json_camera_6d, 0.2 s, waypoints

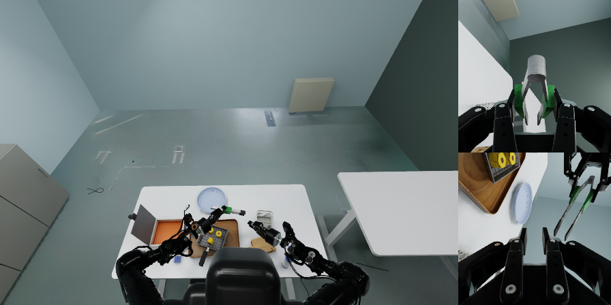R 119 390 1084, -71 -22 67, -32 -74 -59, 25. L -30 309 1080, 71 -45 54, 19 -62 -76, 44. Camera 1239, -2 -69 -72
{"right": {"position": [0.119, 0.390, 1.084], "rotation": [-0.625, 0.635, -0.455, -0.321, -0.740, -0.591], "gripper": 0.025}, "left": {"position": [-0.030, 0.309, 1.080], "rotation": [-0.674, -0.648, 0.354, 0.191, -0.616, -0.764], "gripper": 0.044}}

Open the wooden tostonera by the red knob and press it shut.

{"right": {"position": [0.121, 0.415, 1.081], "rotation": [-0.527, 0.728, -0.438, -0.456, -0.677, -0.578], "gripper": 0.029}, "left": {"position": [-0.045, 0.318, 1.074], "rotation": [-0.600, -0.752, 0.274, 0.323, -0.541, -0.777], "gripper": 0.033}}
